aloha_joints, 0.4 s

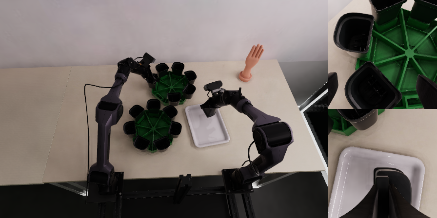R joints 13 98 -56 12 32 -17, 365 -200 132, 40 19 -90, 36 -93 -4, 11. L joints -13 140 -130 -31 57 53, 568 101 132, 37 -53 -77, -80 -60 2, 98. Camera -178 41 1010, 50 0 -86, -1 -100 -1
[-0.230, 2.439, -2.266, -0.542, 1.001, 0.921, 0.98, 0.233, 1.706, -0.985, 0.203, 0.552, -0.303, 0.11]

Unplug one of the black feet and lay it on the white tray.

[-0.229, 2.443, -2.267, -0.533, 0.981, 0.930, 0.98, 0.243, 1.703, -0.964, 0.184, 0.501, -0.317, 0.00]
